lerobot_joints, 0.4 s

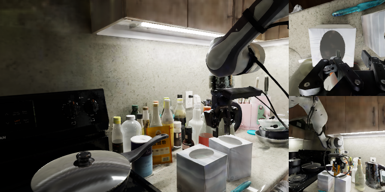R joints -19 4 6 -128 -3 132 4, 520 -123 163, -1 -3 -100, 23 97 -3, 51. Camera 140 489 396, 81 -57 -13, -58 -82 -3
{"j1.pos": -18.9, "j2.pos": 3.8, "j3.pos": 6.2, "j4.pos": -127.9, "j5.pos": -2.6, "j6.pos": 132.5, "j7.pos": 3.6, "grip.pos": 58}

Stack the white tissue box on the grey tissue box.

{"j1.pos": -18.6, "j2.pos": 5.3, "j3.pos": 6.0, "j4.pos": -129.0, "j5.pos": -2.9, "j6.pos": 135.2, "j7.pos": 3.6, "grip.pos": 58}
